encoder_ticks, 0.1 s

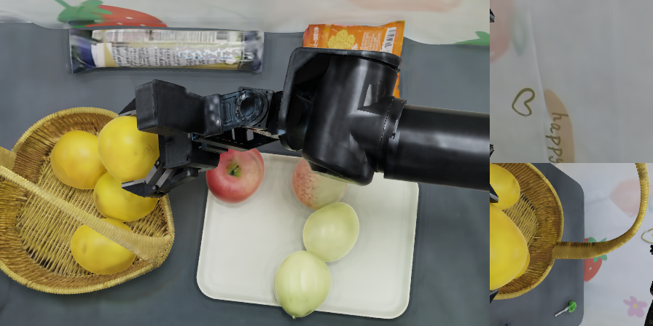R joints -50 -26 89 -98 -42 21 20, 309 148 158, -9 83 -55, 100 7 -6, 82. L joints 17 10 23 -128 6 38 -35, 455 330 275, 92 -27 -30, -29 -96 -2, 107. Camera 176 2 912, 16 0 -99, -1 -100 0
1485,1753,3058,932,1574,2284,2276,82,2243,2164,2305,589,2112,2483,1651,107

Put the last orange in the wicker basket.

1529,1800,3063,1010,1620,2171,2290,43,2243,2164,2305,589,2112,2483,1651,107
